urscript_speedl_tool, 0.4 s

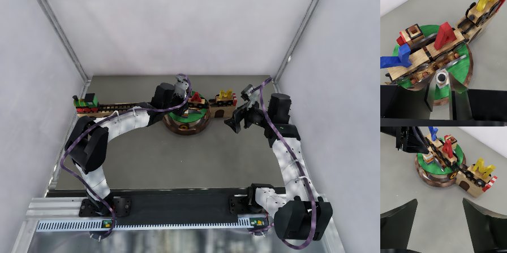R 183 653 482, -68 34 65, 68 -1 73, 84. L -12 741 595, 57 47 67, 77 -2 -64, 19. Camera 902, 1 84 54, 100 -2 0

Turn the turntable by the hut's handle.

speedl(in_tool([0.000, 0.000, 0.000, 0.00, 0.00, 0.00]), a=5) # right
rq_move(0) # right
speedl(in_tool([-0.005, -0.055, -0.007, -0.24, -0.01, 0.11]), a=5) # left
rq_move(255) # left
